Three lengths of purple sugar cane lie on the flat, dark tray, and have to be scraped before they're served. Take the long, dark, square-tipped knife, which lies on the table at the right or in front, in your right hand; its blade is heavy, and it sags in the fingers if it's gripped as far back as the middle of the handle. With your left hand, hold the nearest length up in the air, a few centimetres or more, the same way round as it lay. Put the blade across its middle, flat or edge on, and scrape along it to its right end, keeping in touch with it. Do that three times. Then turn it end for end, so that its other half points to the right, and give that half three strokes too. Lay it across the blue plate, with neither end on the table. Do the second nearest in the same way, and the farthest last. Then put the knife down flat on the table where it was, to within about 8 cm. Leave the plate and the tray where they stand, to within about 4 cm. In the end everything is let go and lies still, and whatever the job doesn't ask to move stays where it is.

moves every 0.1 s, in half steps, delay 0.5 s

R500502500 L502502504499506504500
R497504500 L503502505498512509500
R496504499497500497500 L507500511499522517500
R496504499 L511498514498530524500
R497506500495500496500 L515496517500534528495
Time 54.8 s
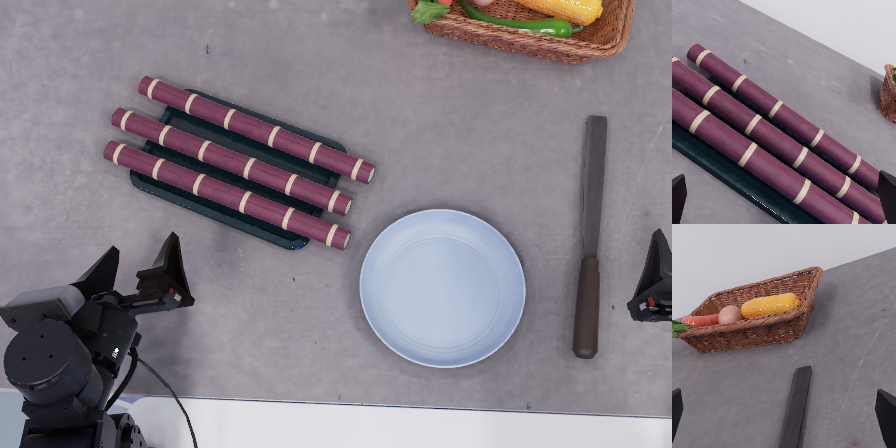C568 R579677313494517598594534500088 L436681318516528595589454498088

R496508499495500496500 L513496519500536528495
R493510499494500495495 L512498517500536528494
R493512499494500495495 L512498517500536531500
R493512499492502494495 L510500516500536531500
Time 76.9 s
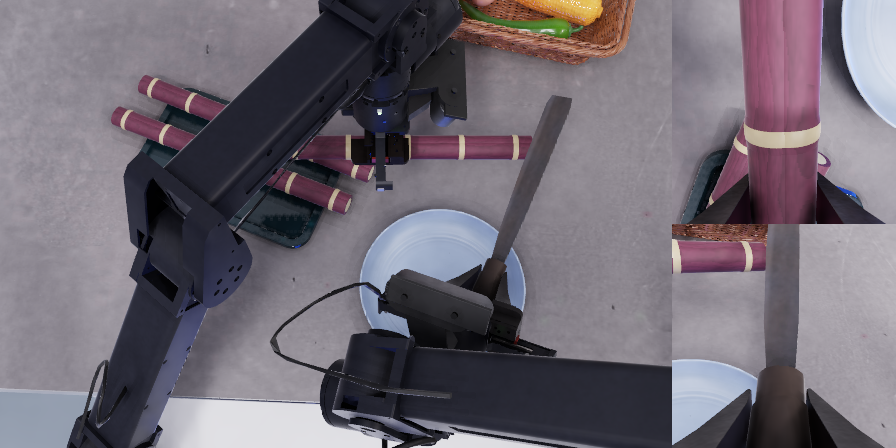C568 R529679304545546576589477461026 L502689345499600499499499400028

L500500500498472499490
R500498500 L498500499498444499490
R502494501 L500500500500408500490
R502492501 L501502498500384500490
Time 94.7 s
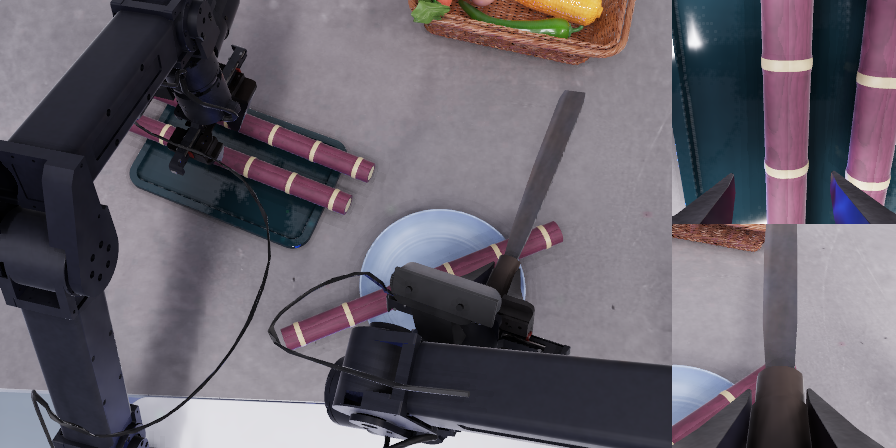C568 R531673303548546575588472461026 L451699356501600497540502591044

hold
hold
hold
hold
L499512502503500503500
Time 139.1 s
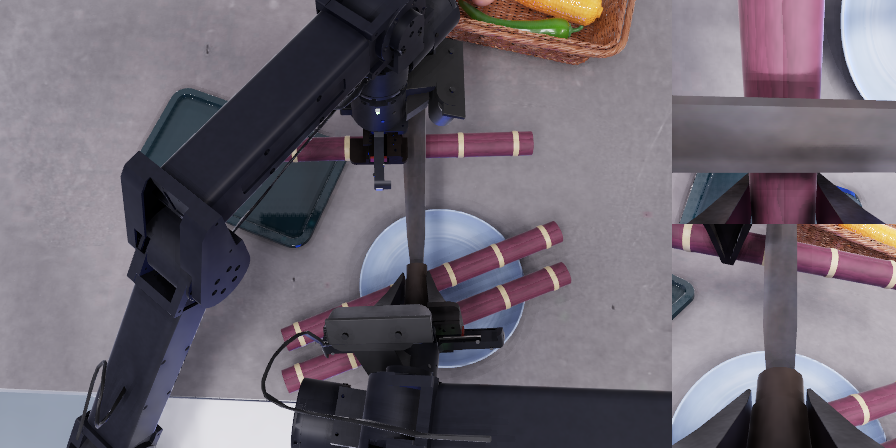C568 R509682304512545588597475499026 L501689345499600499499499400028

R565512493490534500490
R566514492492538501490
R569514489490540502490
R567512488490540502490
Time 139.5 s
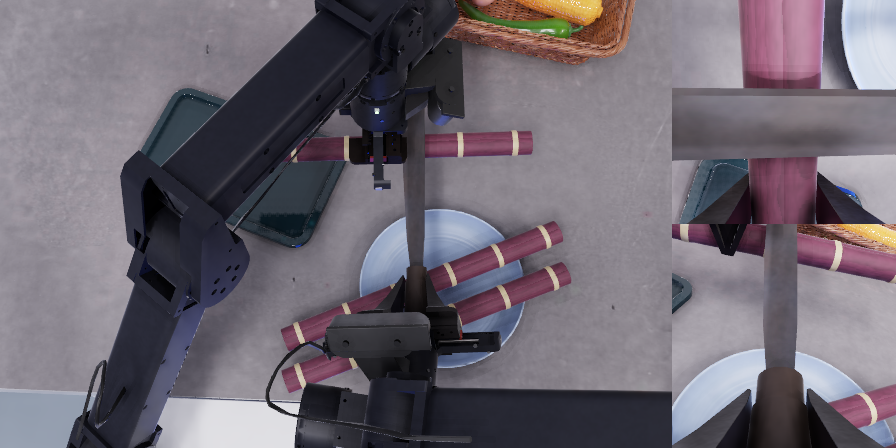C568 R512683305515543589597475496026 L501689345500600499499499400028

R567510488490540500490
R547482487491528498490
R527452486491516498490
R485458490493490496490
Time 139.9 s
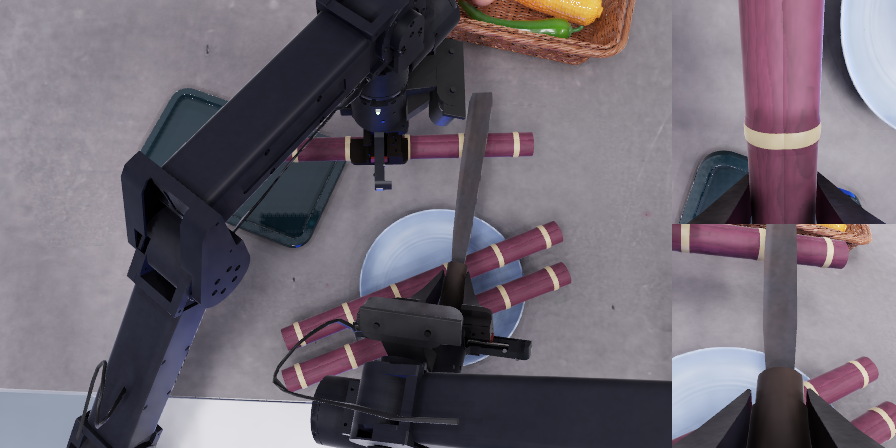C568 R523683305532543584594476476026 L501689345500600499499499400028

R456482490492470494490
R437502492494460492490
R430504497497458495490
R428506500499458494490
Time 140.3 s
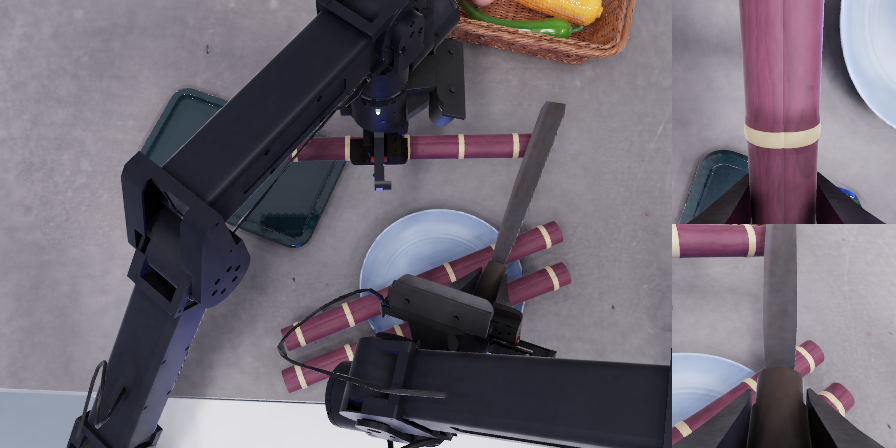C568 R529679305544546577590478461026 L501689345499600499499499400028

R425510500499456494490
R443536500499470494490
R462560500500486497490
R480552499
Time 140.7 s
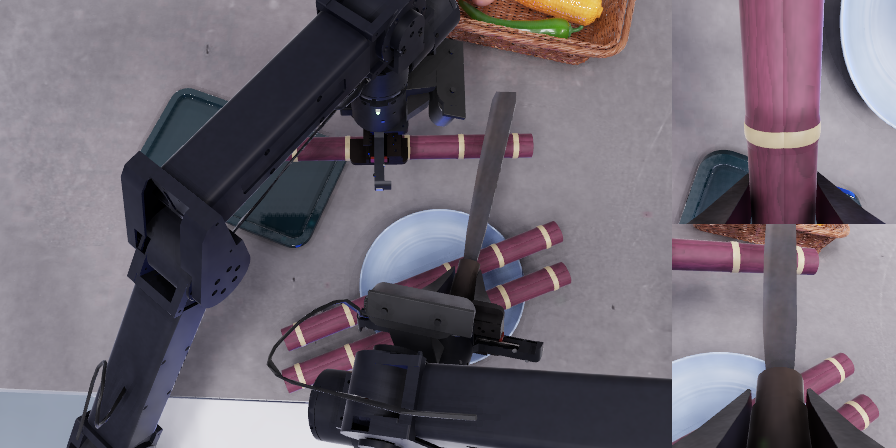C568 R519676304527547584596477482026 L501689345499600499499499400028

R495526496
R506518492490500502490 L504500498
R530516491490508500490 L504500498
R548516492490516500490
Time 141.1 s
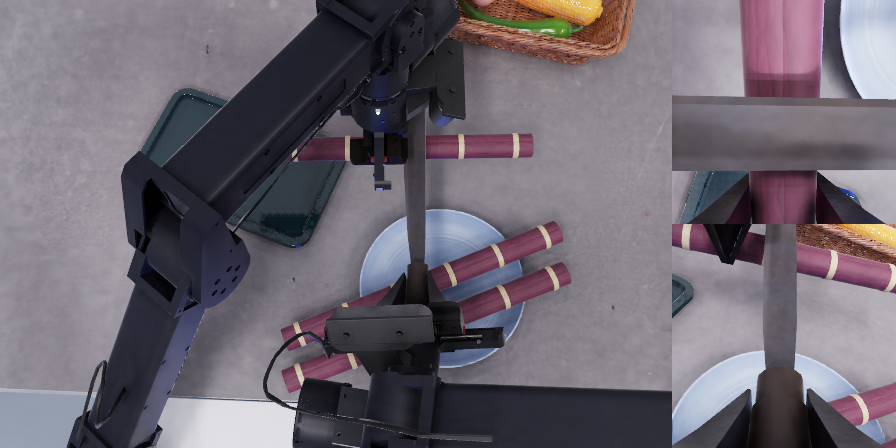C568 R509682304512545588597475500026 L501689345499600499499499400028

R560516493490526500490
R566516492489532501490
R566516489490538502490
R566516489489540501490
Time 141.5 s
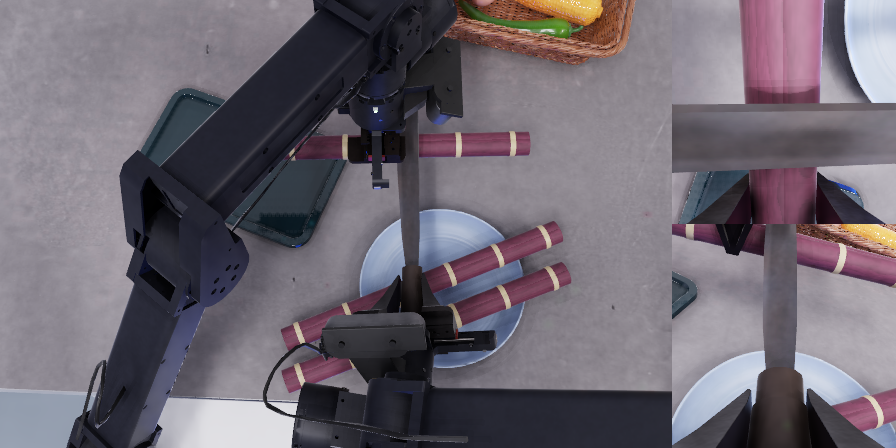C568 R510683305513543589597475498026 L501689346499600499499499400028

R567516488489542501490
R565512486490538500490
R548512485490528500490
R529478487491516498490
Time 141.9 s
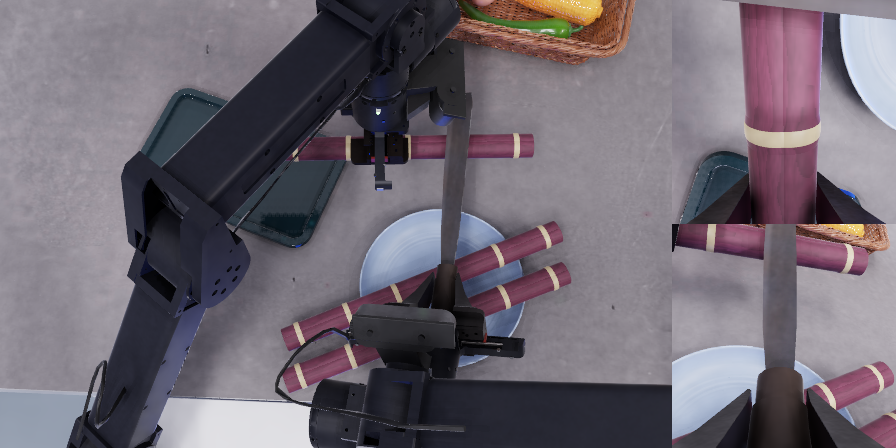C568 R520683305527543586595476482026 L502689345500600499498499400028

R514444489491508498490
R513454490494504495490
R516484490492504494490
R513506490491504492490
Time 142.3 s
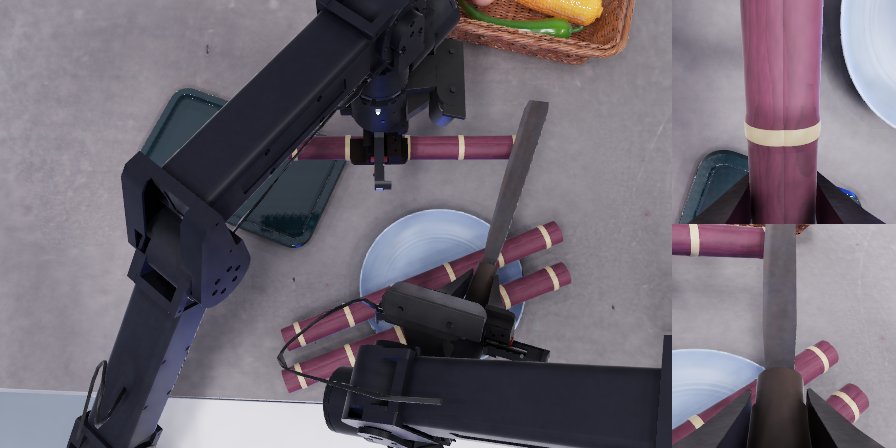C568 R529684305543544579590478463026 L501689345499600499499499400028

R510508490492504494490
R512506489492504494490
R512506489492504494490
R509504492494502495490
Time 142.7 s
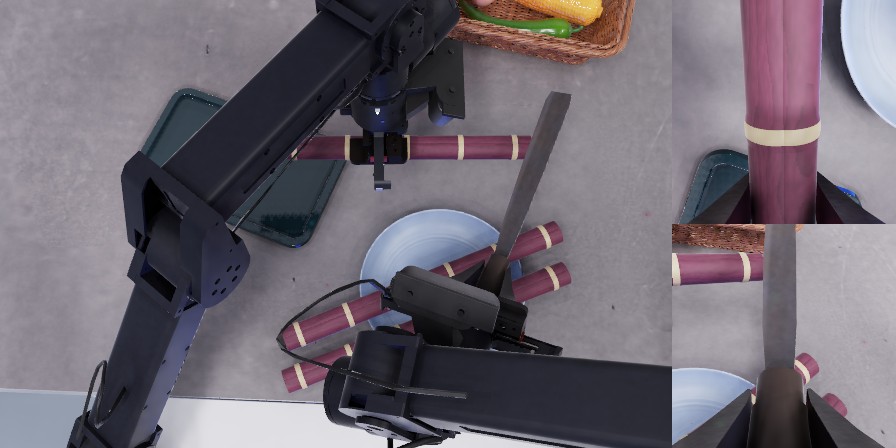C568 R530676305544545577590479461026 L501689345499600499499499400028

R504504495
R503502497
hold
hold
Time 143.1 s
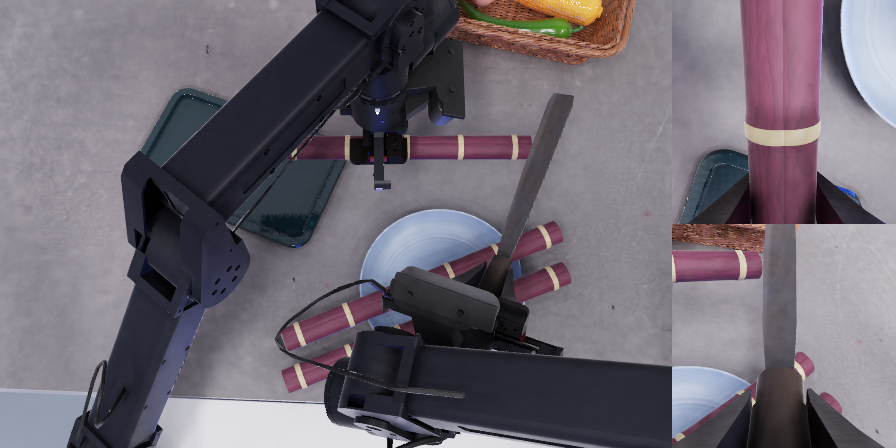C568 R530676304546546576589477461026 L501689345499600499499499400028

hold
hold
L501500498500470500490
R500498500 L501500498500442500490
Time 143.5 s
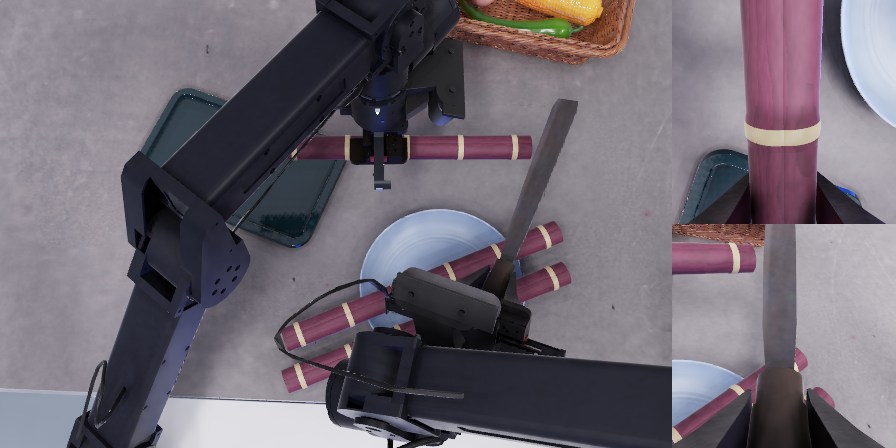C568 R531677304546547575589475461026 L501689345499600499499499400028

R500496500 L500500500500406500490
R500494500 L500500500499384502490
R500494500 L500500500499372502490
R500492500 L500504500499368502490
R500492500 L500506500499366502490
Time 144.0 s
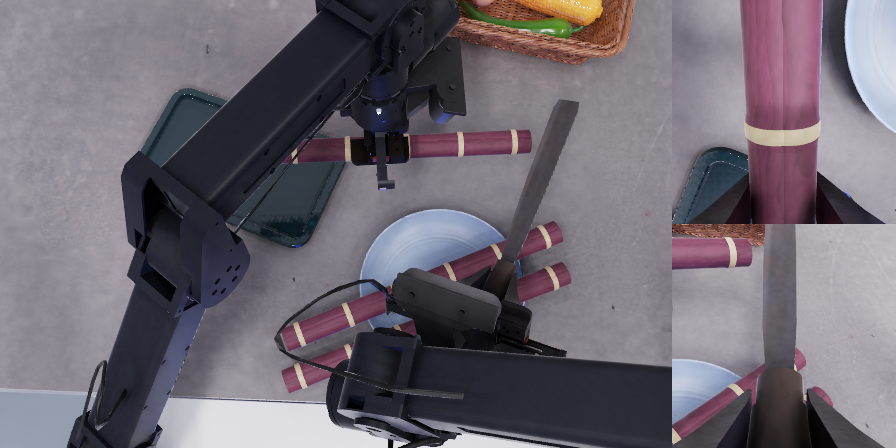C568 R531677304546546575589475461026 L501689346499600499514499401028

R502490501499502502490 L500506500500366500490
R502490501 L499506502500366500490
R502490501 L499502504502366501490
R502492501 L501496506502366501490
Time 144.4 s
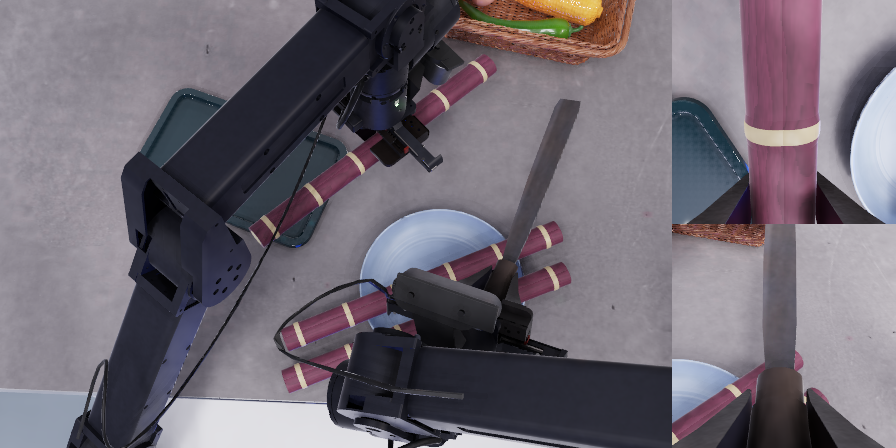C568 R531676303547546575588474461026 L501688347499600499577500437028

R502492501500500500490 L499496504502366501490
R502494501 L497500503502366501490
R502494501 L496502502500366503490
R499494502 L497498503503378503490
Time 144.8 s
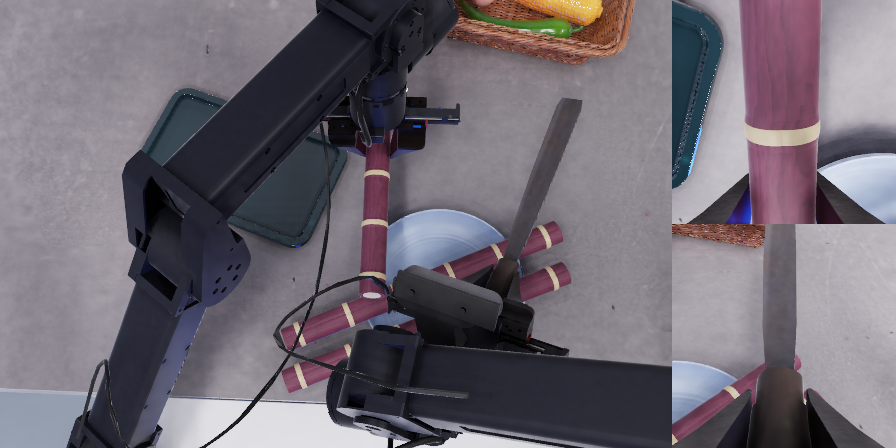C568 R531675303547547575588474461026 L500689347499600498599501514028

R499496502 L497498503500390503490
L496498502500420503490
L494502501500446503490
L494504498500472503490
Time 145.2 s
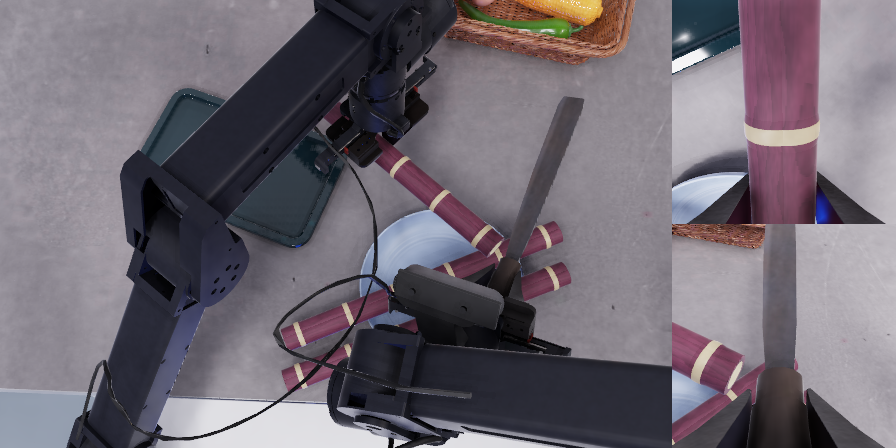C568 R532674303547547575588473461026 L499689347500600498556502582028

L494502501500488503490
L496498502
L497500500
L494502498
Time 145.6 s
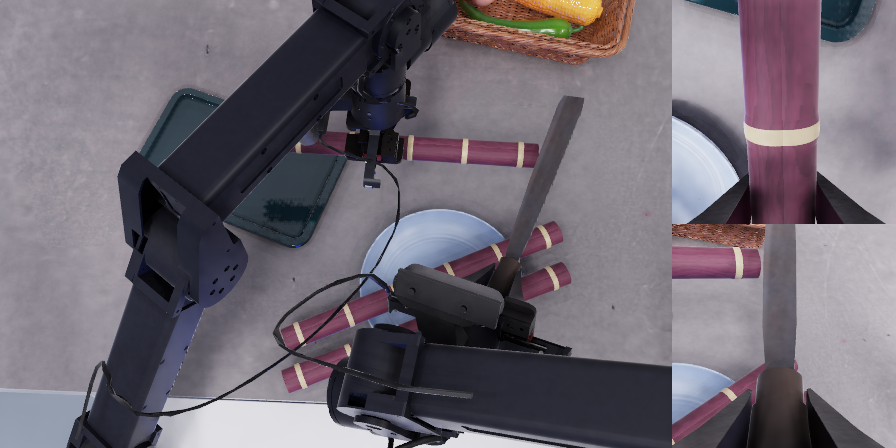C568 R532674303547547575588473461026 L499689347500600498507502600028

L494504498
L496504499
L496502499
hold
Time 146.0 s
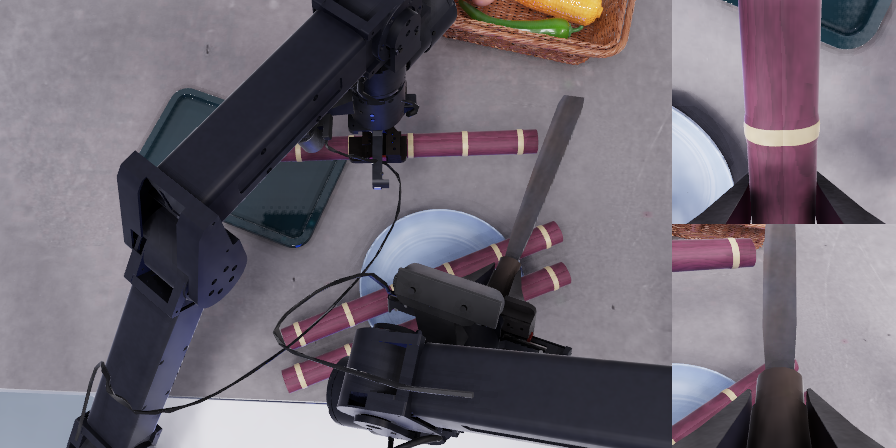C568 R532674303547547575588474461026 L499688347501600499502501600028

hold
hold
hold
R472504500500484500490
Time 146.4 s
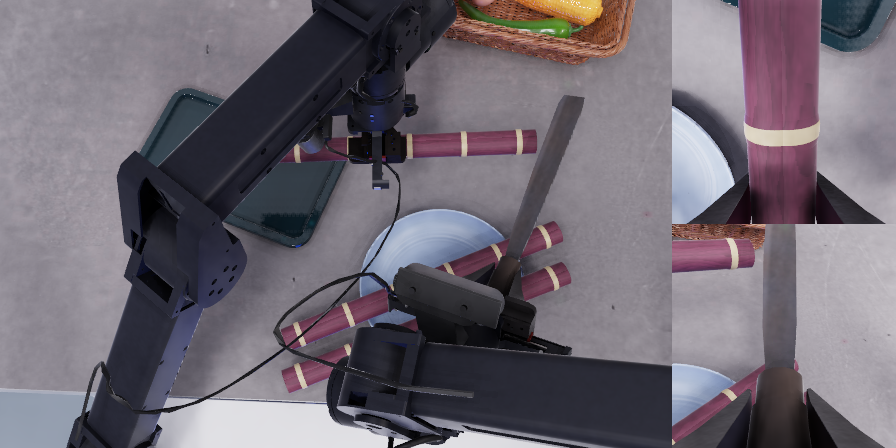C568 R532674303547547575588474461026 L499689347500600498502502600028

R442510502500468500490
R422512504503456503490
R418510508506454502490
R417508507506454502490
R414508507506454502490
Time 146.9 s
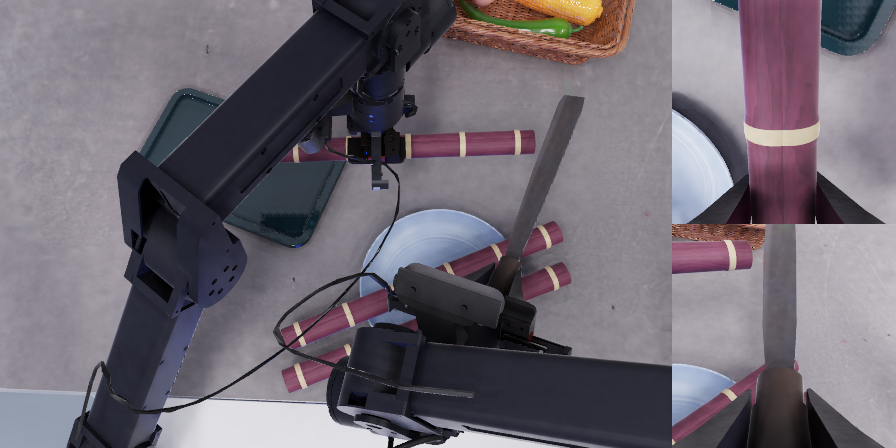C568 R531674303546547575589473463026 L498689347499600498502502600028

R432526507507470504490
R451544506507488504490
R479536504506496502490
R497522497 L504498501
